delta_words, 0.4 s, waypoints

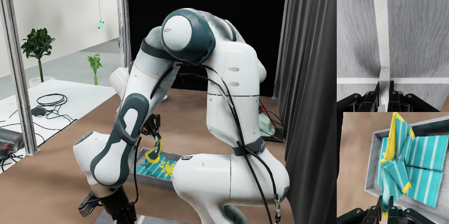R -50 630 1308, 54 76 -35, -78 61 14, 12. L -110 722 792, 37 92 -9, 23 0 97, 15. Camera 758, 0 36 93, 100 0 0

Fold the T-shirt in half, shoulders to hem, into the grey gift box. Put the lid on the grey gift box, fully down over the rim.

R left 40 down 38 away 16 tipnear 5 ccw 4 tipright 10 close 12 L right 0 tipaway 0 close 15
